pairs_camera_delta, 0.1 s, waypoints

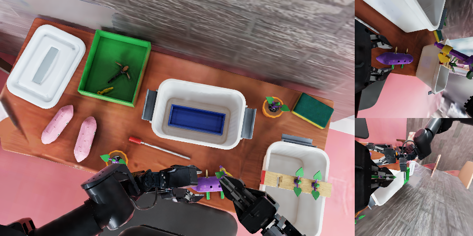R 116 149 811, -68 -65 35, 62 -76 -20, 6. L 58 189 995, 73 15 66, 7 96 -28, 59. Camera 1049, 0 -17 -99

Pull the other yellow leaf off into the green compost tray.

R: position x=+3 y=-10 z=-21 rotation rx=-3.6 ry=-4.2 rz=-4.0 grip=-6 | L: position x=-18 y=-9 z=-33 rotation rx=-0.1 ry=-0.3 rz=+0.0 grip=+1
